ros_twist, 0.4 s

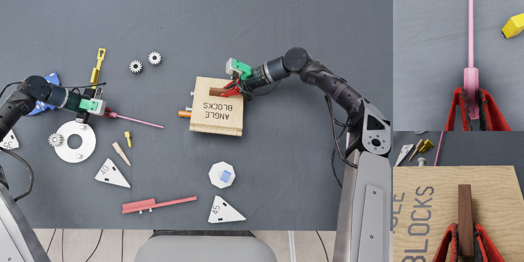R 500 -84 88, -19 80 -57, 88 -12 -46, 12. L 458 301 28, -16 -61 -78, -96 26 0, 13. Camera 279 0 995, 11 1 -99, -2 -100 -1

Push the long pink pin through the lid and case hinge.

right_twist: {linear: {x: 0.000, y: 0.000, z: 0.000}, angular: {x: 0.00, y: 0.00, z: 0.00}}
right_gripper: {position: 0.000}
left_twist: {linear: {x: -0.003, y: -0.003, z: 0.054}, angular: {x: 0.00, y: 0.00, z: 0.00}}
left_gripper: {position: 0.000}
